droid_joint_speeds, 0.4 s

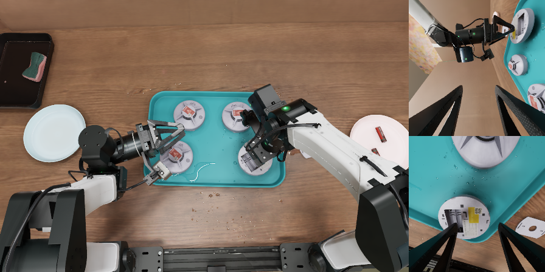R joints 24 98 63 -54 0 -6, 274 -126 67, 1 1 -100, 51 -86 0, 68. L joints 0 92 22 68 73 100, 294 94 189, 30 -95 0, 12 4 -99, 54. Camera 63 35 809, 33 0 -94, -3 -100 -1

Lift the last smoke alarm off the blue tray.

[0.00, 0.04, -0.06, 0.10, 0.00, 0.01, 0.26, 0.00, 0.00, 0.00, 0.00, 0.00, 0.00, 0.41]
